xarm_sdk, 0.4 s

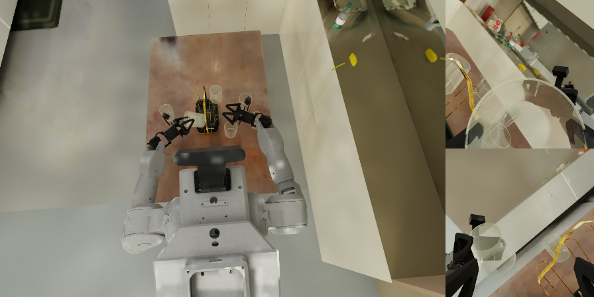R 557 -77 279, 37 92 12, 77 -24 -59, 89. L 517 112 282, 57 -82 8, -61 -36 71, 76. Camera -33 -21 1410, 32 -2 -95, -7 -100 -1
right.set_servo_cartesian([557.2, -76.8, 279.3, -78.6, -52.9, -31.3])
right.set_gripper_position(842)
left.set_servo_cartesian([516.9, 112.4, 282.4, 83.9, -44.7, 39.1])
left.set_gripper_position(722)

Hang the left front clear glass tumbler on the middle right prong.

right.set_servo_cartesian([514.3, -71.3, 288.4, -67.5, -42.0, -42.3])
right.set_gripper_position(847)
left.set_servo_cartesian([509.7, 78.8, 308.0, 71.0, -36.9, 47.7])
left.set_gripper_position(605)
